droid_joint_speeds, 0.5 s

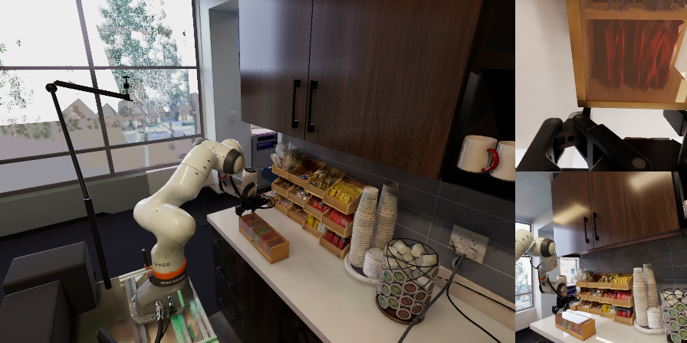R joints 24 48 15 -99 -1 157 -58, 544 449 75, 5 24 -97, -100 0 -5, 80. Camera -129 -869 929, 46 81 -36, 87 -50 0

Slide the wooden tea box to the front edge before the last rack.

[-0.17, -0.10, 0.02, -0.18, 0.01, 0.00, -0.12, 0.10]
